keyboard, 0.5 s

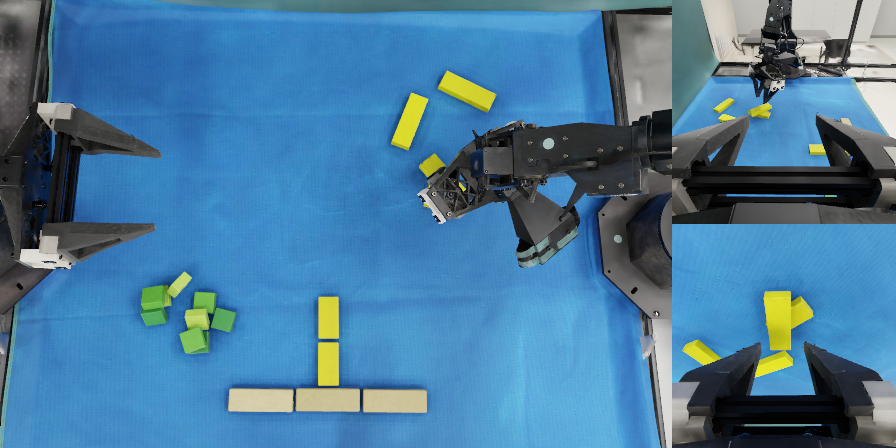R 174 727 239, -13 97 19, -79 1 -62, 42. L -173 523 159, 99 10 0, 0 -1 -100, 68. Camera 801, 2 97 23, 100 -2 0

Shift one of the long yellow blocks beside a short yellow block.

R> w1 x1
